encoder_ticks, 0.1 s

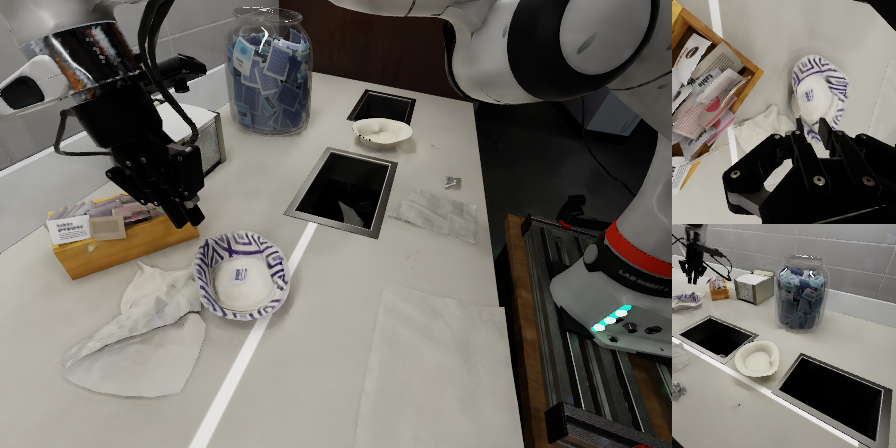R joints 11 64 24 -32 -11 73 -71, 640 260 106, -41 0 -91, -91 -10 41, 25. Camera 368 510 402, 19 -73 -66, -94 -34 10
2175,2779,2320,1689,1922,2876,1235,25

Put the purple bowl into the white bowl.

2191,2796,2308,1708,1907,2881,1240,24
